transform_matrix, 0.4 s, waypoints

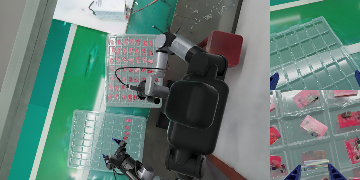R 263 -63 47, 41 2 -91, 6 -100 1, 37. L 343 314 229, 79 -23 -56, -26 -96 1, 103. Camera 262 7 1360, 1 -4 -100, -97 -25 0
right matrix: 0.911 0.058 0.409 0.263 0.056 -0.998 0.018 -0.063 0.410 0.007 -0.912 0.047; gripper: 0.037
left matrix: 0.547 -0.264 0.794 0.343 -0.138 -0.964 -0.225 0.314 0.826 0.013 -0.564 0.229; gripper: 0.103

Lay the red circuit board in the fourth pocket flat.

right matrix: 0.985 0.096 0.146 0.272 0.097 -0.995 0.002 -0.061 0.146 0.012 -0.989 0.050; gripper: 0.026
